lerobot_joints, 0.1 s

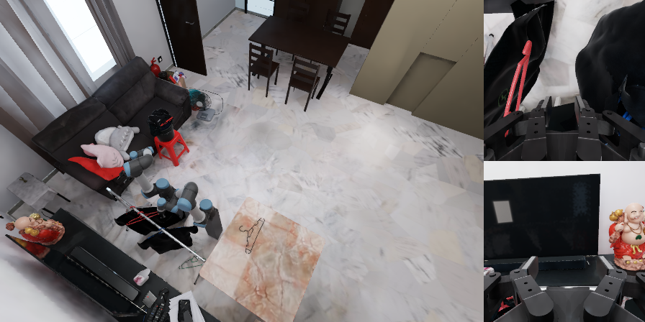R joints -306 -85 125 -45 -33 -172, 153 -621 984, 100 -4 -6, -5 -100 -5, 72. L joints -260 -82 138 -159 -79 123, 251 -141 804, 23 -18 -96, 39 92 -8, 30. Camera 608 923 3115, -47 -23 -85, -44 90 0
{"right_j1.pos": -305.5, "right_j2.pos": -85.4, "right_j3.pos": 124.8, "right_j4.pos": -45.3, "right_j5.pos": -33.3, "right_j6.pos": -172.2, "right_grip.pos": 85, "left_j1.pos": -260.2, "left_j2.pos": -81.9, "left_j3.pos": 138.4, "left_j4.pos": -159.3, "left_j5.pos": -78.8, "left_j6.pos": 123.4, "left_grip.pos": 36}

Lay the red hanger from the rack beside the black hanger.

{"right_j1.pos": -305.5, "right_j2.pos": -85.4, "right_j3.pos": 124.8, "right_j4.pos": -45.3, "right_j5.pos": -33.3, "right_j6.pos": -172.2, "right_grip.pos": 85, "left_j1.pos": -269.4, "left_j2.pos": -75.2, "left_j3.pos": 135.4, "left_j4.pos": -169.3, "left_j5.pos": -70.9, "left_j6.pos": 135.5, "left_grip.pos": 36}
